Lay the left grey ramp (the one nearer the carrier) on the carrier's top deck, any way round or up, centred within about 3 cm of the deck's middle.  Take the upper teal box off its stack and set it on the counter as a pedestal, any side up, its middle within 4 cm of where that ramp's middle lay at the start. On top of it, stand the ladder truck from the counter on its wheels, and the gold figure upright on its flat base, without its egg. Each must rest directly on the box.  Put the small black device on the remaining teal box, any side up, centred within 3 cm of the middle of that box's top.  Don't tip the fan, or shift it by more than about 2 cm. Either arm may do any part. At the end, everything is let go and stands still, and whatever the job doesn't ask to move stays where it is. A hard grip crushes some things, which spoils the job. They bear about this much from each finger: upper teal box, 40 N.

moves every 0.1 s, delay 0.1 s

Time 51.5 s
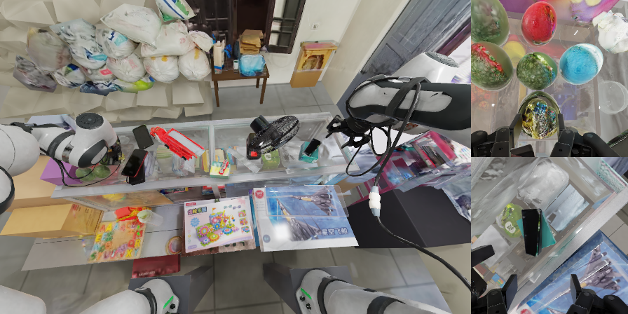C561 R602641342490599509574513434067e581529228 L350682351462591515493481598048e399548254

L514466493
L518462488
L521461482
L528462476497500498490
L534463471496500496490
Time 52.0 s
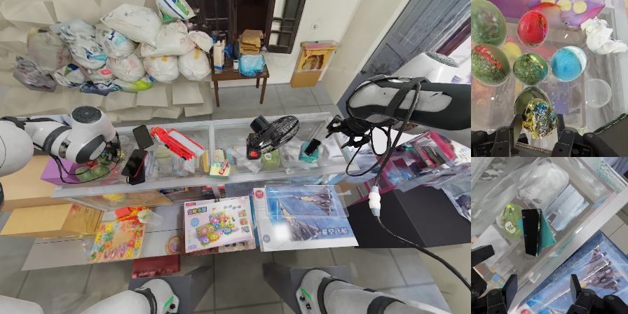C561 R602641342490599509574513434067e581529228 L354672352462591517492478597048e403543249

L547463465496501494490
L556461459496501493490
L564461454496502492490
L568462451496502492490
L571466450496502492490
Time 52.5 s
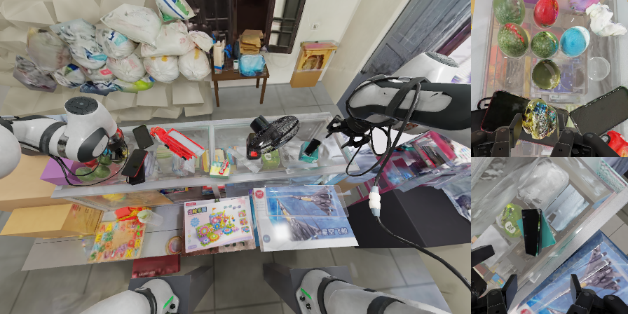C561 R602641342490599509574513434067e581529228 L373661345470594516491480598048e412535238

L573470450496502493490
L574477452496503493490
L574481454497503492490
L574485455497503492490
L573487456497503492490
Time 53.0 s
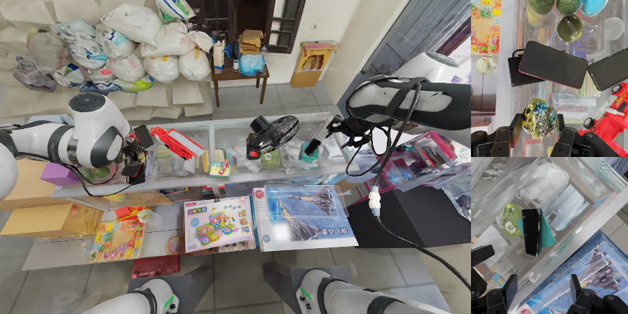C561 R602641342490599509574514434067e581529228 L401654334481597515491483598047e423529223

L572488457497503493490
L572488458497503493490
L572490460497503492490
L572491462498503492490
L572494467498502493490
